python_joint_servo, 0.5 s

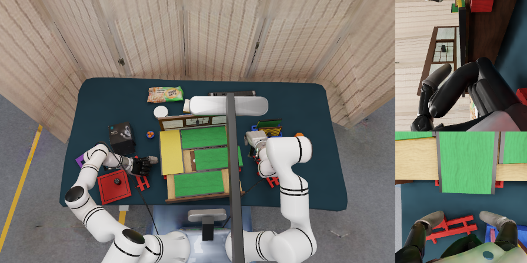R joints 107 -67 -37 -115 -3 43 -2, 397 -213 136, -22 8 -97, 97 7 -22, 53, tips 13 88 130, 5 135 152, -8 77 94, -25 82 77, -43 75 77. L joints -36 -89 -57 -44 -115 65 111, 378 216 72, 51 -86 -2, 2 3 -100, 29, tips 19 94 119, 44 119 142, 34 76 79, 51 74 70, 61 80 51. Camera 15 45 1238, 40 -2 -92, -3 -100 1
right.servo_j([1.871, -1.165, -0.651, -2.006, -0.046, 0.749, -0.035])
right.gripper.move(0.053)
right.move_thumb(0.013, 0.088, 0.130)
right.move_index(0.005, 0.135, 0.152)
right.move_middle(-0.008, 0.077, 0.094)
right.move_ring(-0.025, 0.082, 0.077)
right.move_little(-0.043, 0.075, 0.077)
left.servo_j([-0.621, -1.546, -0.993, -0.760, -2.012, 1.127, 1.945])
left.gripper.move(0.029)
left.move_thumb(0.019, 0.094, 0.119)
left.move_index(0.044, 0.119, 0.142)
left.move_middle(0.034, 0.076, 0.079)
left.move_ring(0.051, 0.074, 0.070)
left.move_little(0.061, 0.080, 0.051)

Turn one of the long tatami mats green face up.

right.gripper.move(0.060)
right.move_thumb(0.013, 0.089, 0.129)
left.servo_j([-0.618, -1.572, -0.995, -0.748, -2.022, 1.127, 1.918])
left.gripper.move(0.028)
